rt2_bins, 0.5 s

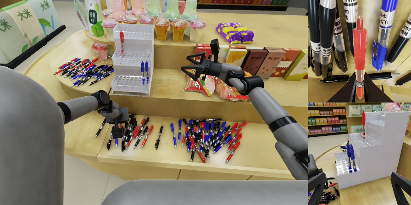R 624 -74 323, 38 93 0, 93 -38 -1, 89. L 543 232 32, 32 2 -95, -12 99 -2, 10. Base. Camera 65 59 661, 70 0 -72, 0 -100 0

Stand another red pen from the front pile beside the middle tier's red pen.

0 128 128 128 128 128 128 3 114 124 174 88 140 163 255 128 128 128
